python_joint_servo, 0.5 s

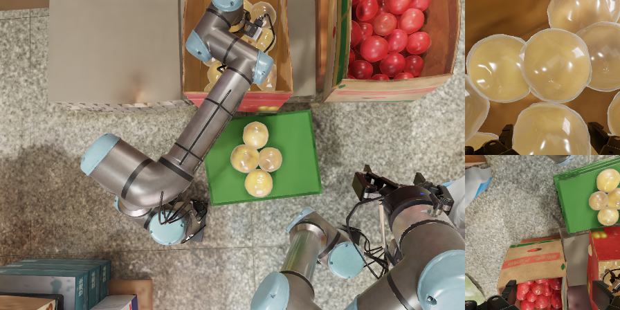R joints 59 -114 48 -49 -77 -28, 261 -226 514, 46 -1 -89, 0 100 -1, 88. L joints 66 -70 75 -95 -90 -92, 639 163 60, 0 0 -100, -93 36 0, 87. Camera 212 4 1205, 5 10 -99, 16 -98 -9
right.servo_j([1.027, -1.987, 0.844, -0.849, -1.343, -0.492])
right.gripper.move(0.088)
left.servo_j([1.160, -1.220, 1.308, -1.665, -1.568, -1.611])
left.gripper.move(0.087)

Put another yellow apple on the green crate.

left.servo_j([1.161, -1.214, 1.315, -1.672, -1.572, -1.609])
left.gripper.move(0.047)
